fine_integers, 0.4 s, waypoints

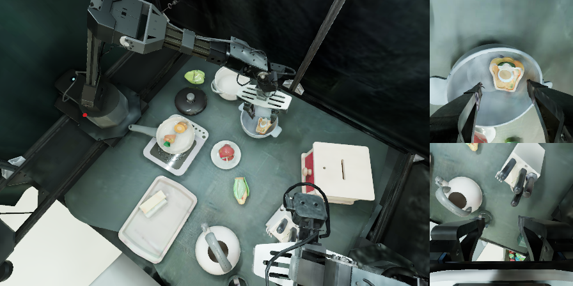R -93 -177 226, 1 -1 -100, 42 -91 1, 47. L 247 24 59, 4 -21 -98, 13 -97 21, 52. Camera -115 -31 730, 29 19 -94, 55 -83 0
-9294,-17730,22628,30606,6724,55,4704,24704,2403,5874,29194,2007,340,5212

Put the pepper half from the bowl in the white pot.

-9294,-17730,22628,30601,6741,48,4586,24393,2549,2369,29270,2109,253,5204
